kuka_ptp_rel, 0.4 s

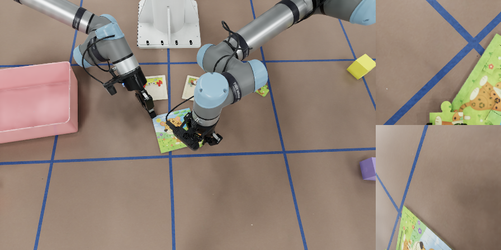R joints 16 -63 82 -34 68 133, 444 -68 18, 60 38 -71, -60 -37 -71, 0. L joints -37 -140 -68 -102 -115 -19, 547 95 34, 0 0 -100, -69 -73 0, 38. Camera 849 2 815, -41 6 -91, 6 100 4

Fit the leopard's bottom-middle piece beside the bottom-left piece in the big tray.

R: GRIP(0.0)
L: PTP_REL {A1 1.31, A2 -3.46, A3 3.52, A4 -0.53, A5 0.88, A6 14.05}
L: GRIP(0.1)
